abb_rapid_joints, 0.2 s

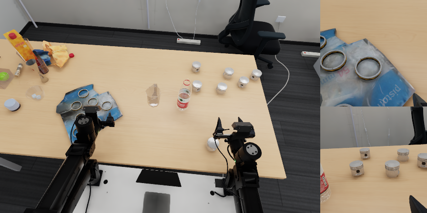R joints 2 1 0 3 -7 5, 246 -281 153, 99 13 -3, 12 -99 -10, 87. L joints 1 30 9 2 -3 0, 269 313 102, 92 5 -39, 5 -100 -1, 88. Camera -158 1 867, 54 3 -84, 6 -100 1
T_ROB_R: MoveAbsJ [1.6,1.3,0.0,3.0,-6.9,4.8], vmax, fine, tool0;
T_ROB_R: g_MoveTo 87.3;
T_ROB_L: MoveAbsJ [0.7,30.2,8.5,1.7,-2.6,0.0], vmax, fine, tool0;
T_ROB_L: g_MoveTo 87.8;

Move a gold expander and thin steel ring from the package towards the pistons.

T_ROB_L: MoveAbsJ [1.2,44.6,17.2,-0.7,-1.9,-0.3], vmax, fine, tool0;
